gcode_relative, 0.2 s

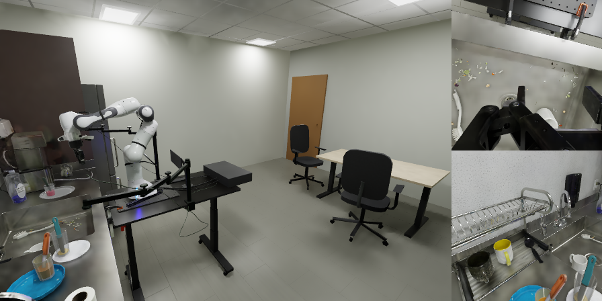R 316 -50 525, -11 9 -99, -22 97 11, 65. Camera 267 1637 984, -54 -80 -26, -83 56 0

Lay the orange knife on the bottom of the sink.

G91 G1 X55.2 Y20.4 Z-10.4 A0.2 B-1.2 C-6.6 S60.0
